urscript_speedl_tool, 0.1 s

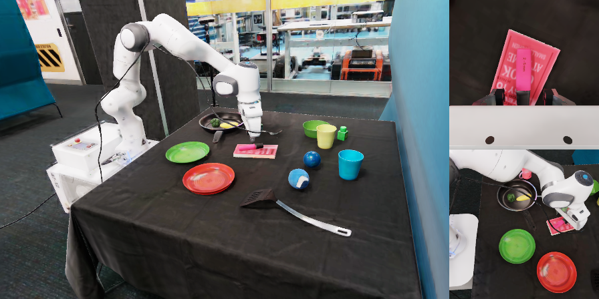R 63 480 1011, 0 100 1, -12 -1 99, 50. Camera 558, -4 47 88, 100 9 0

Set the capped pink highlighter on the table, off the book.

speedl(in_tool([-0.002, -0.004, 0.009, 0.00, 0.00, 0.00]), a=5)
rq_move(93)
